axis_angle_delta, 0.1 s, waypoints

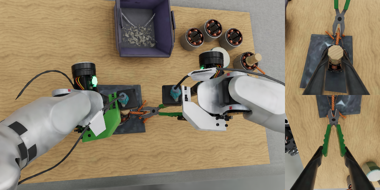R 252 -84 116, 1 18 -98, 100 -9 0, 32. L 258 16 72, 5 -80 -60, -100 -6 0, 18. Camera 161 202 712, 18 -33 -93, -10 -94 32

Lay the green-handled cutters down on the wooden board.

right position: 0.0 -0.1 0.2; rotation: 0.66 0.04 0.75 0.5; gripper: 3.0
left position: -0.1 0.3 -0.3; rotation: 0.90 0.18 0.40 1.5; gripper: 0.5
